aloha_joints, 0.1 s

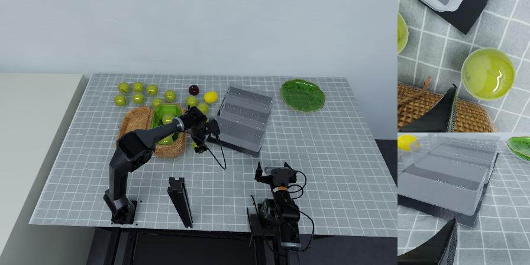R joints -4 0 1 1 27 -7, 169 -306 131, 92 -5 -38, -2 -100 7, 100. L joints -46 115 -91 3 66 27, 295 3 85, 7 -2 -100, -97 -25 -6, 93. Camera -166 -21 934, 52 2 -86, 3 -100 -1
[-0.801, 2.010, -1.590, 0.054, 1.157, 0.474, 0.93, -0.064, 0.002, 0.024, 0.014, 0.463, -0.122, 1.00]

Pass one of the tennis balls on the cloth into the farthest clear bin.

[-0.783, 2.077, -1.515, 0.058, 1.018, 0.476, 0.92, -0.064, 0.002, 0.024, 0.014, 0.463, -0.122, 1.00]
